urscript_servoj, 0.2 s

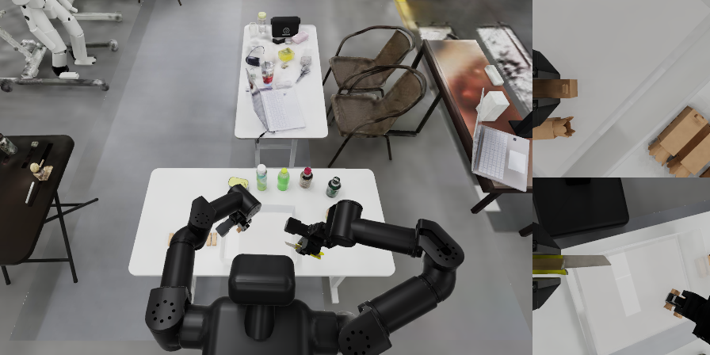R joints -111 -61 114 -136 -87 57 3, 321 -138 248, 11 33 -94, 97 -25 2, 23. L joints -75 7 -110 -46 -91 -63 1, 492 117 25, 4 4 -100, 69 72 5, 18. Camera -91 -18 1378, 54 2 -84, 4 -100 0
servoj([-1.9395, -1.0572, 1.9954, -2.3815, -1.5243, 0.9993, 0.0494]) # right
rq_move(200) # right
servoj([-1.3161, 0.1201, -1.9251, -0.8108, -1.5824, -1.1056, 0.0094]) # left
rq_move(212) # left

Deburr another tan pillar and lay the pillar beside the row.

rq_move(255) # right
servoj([-1.3733, 0.2222, -1.8592, -0.9782, -1.4625, -1.1379, -0.1228]) # left
rq_move(255) # left
